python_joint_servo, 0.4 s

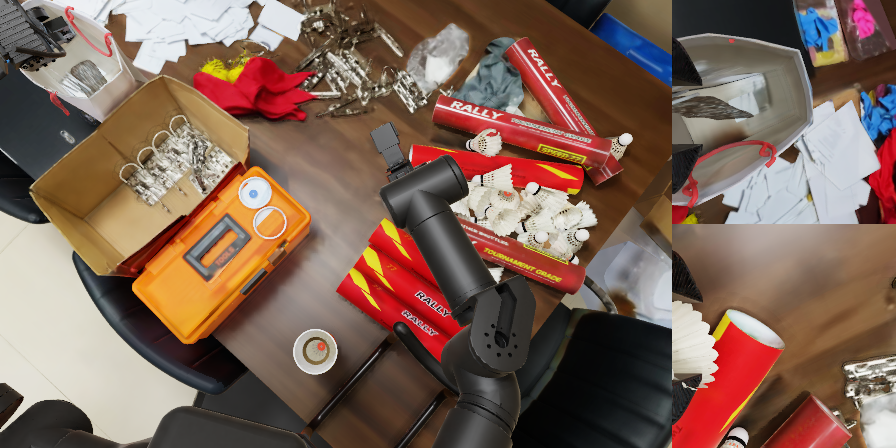R joints -75 -14 85 -57 -66 64 -14, 637 -125 95, 45 -8 -89, 61 -70 38, 53. L joints -128 66 -125 -79 158 24 72, 546 561 384, 32 43 -84, 79 -61 0, 45. Camera 247 -62 1169, 20 7 -98, 33 -94 0
right.servo_j([-1.310, -0.249, 1.480, -0.989, -1.159, 1.112, -0.247])
right.gripper.move(0.053)
left.servo_j([-2.242, 1.155, -2.184, -1.383, 2.750, 0.425, 1.265])
left.gripper.move(0.045)

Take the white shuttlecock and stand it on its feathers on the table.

right.servo_j([-1.276, -0.240, 1.354, -0.971, -1.362, 0.946, -0.359])
right.gripper.move(0.049)
left.gripper.move(0.046)
